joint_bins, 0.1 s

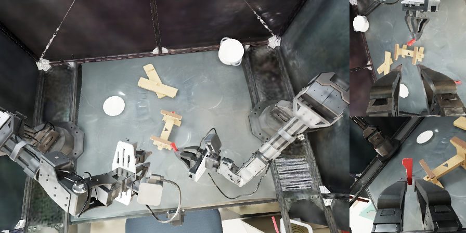R joints 40 8 30 94 -65 -23, -110 -35 191, 49 82 -30, 64 -57 -52, 7. L joints -36 7 -20 35 91 -9, -143 53 346, 35 -49 -79, -84 21 -51, 25. Camera -222 -22 923, 31 -2 -95, -10 -99 -2

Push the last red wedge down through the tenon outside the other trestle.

124 128 131 111 132 129 0 129 127 130 127 127 143 105
